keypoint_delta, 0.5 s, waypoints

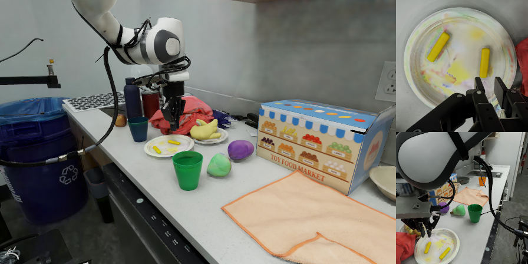R -89 275 749, -1 100 0, 41 0 91, 21. Camera 351, -1 37 93, 100 2 0

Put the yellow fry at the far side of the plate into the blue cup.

R498503505504499502501499493
